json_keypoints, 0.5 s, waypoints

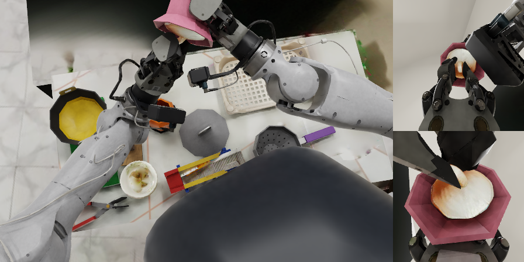R 521 -141 404, 86 46 22, -27 5 96, 95. L 468 -87 384, 21 -71 67, -27 -70 -66, 12. Camera 181 19 1011, 19 -9 -98, -44 -90 0
{"right": {"points": [417.3, -196.0, 377.9, 536.1, -143.7, 349.1, 505.1, -138.2, 459.3]}, "left": {"points": [442.9, -1.8, 303.6, 463.7, -98.3, 373.6, 472.3, -75.9, 394.7]}}

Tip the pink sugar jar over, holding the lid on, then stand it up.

{"right": {"points": [412.9, -201.6, 382.2, 525.0, -146.3, 370.4, 507.4, -144.6, 442.1]}, "left": {"points": [437.0, -8.9, 310.1, 463.4, -102.1, 381.5, 469.1, -88.2, 394.7]}}
